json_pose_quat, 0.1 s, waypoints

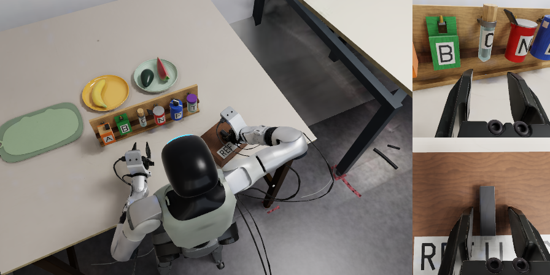R 263 -234 59, 62 23 -75, 37 -93 2, 34. L 312 83 108, 95 -31 0, -31 -95 -1, 34. Camera -331 101 1104, 49 -21 -84, -38 -93 1
{"right": {"position": [0.263, -0.234, 0.059], "rotation": [0.056, -0.918, -0.178, -0.351], "gripper": 0.034}, "left": {"position": [0.312, 0.083, 0.108], "rotation": [0.111, 0.698, -0.115, 0.698], "gripper": 0.034}}

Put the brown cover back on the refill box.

{"right": {"position": [0.259, -0.232, 0.064], "rotation": [0.067, -0.922, -0.180, -0.337], "gripper": 0.036}, "left": {"position": [0.312, 0.083, 0.109], "rotation": [0.109, 0.700, -0.114, 0.697], "gripper": 0.035}}
